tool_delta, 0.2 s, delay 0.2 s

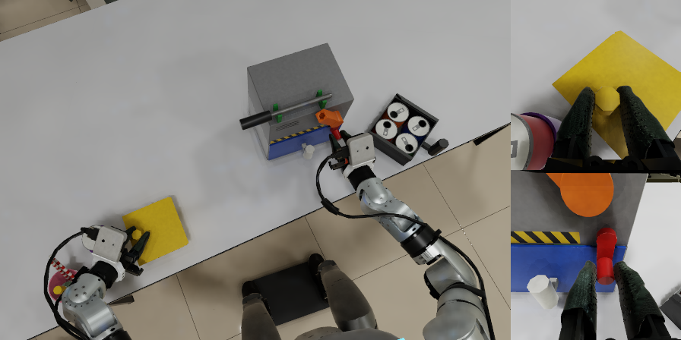R 181 771 314, -32 29 90, 94 0 33, 16. L -247 792 100, 28 63 72, 93 0 -36, 20. Camera 869, 0 96 29, 100 0 0

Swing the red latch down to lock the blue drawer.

R499498500500498500524 L500500500500500500480
